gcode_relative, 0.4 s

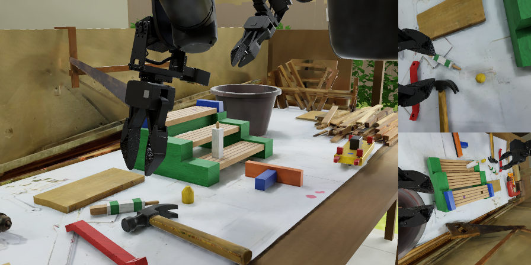R 459 -222 238, 16 65 -75, 97 -24 0, 23. L 326 357 87, 5 20 -98, -98 20 -1, 50. Camera -233 945 351, 56 -79 -23, -81 -58 0

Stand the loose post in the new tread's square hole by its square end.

T1 G91 G1 X0.0 Y0.0 Z0.0 A0.0 B0.0 C0.0 S24.3
T2 G91 G1 X9.6 Y0.2 Z-18.0 A4.3 B-0.9 C-13.2 S50.5
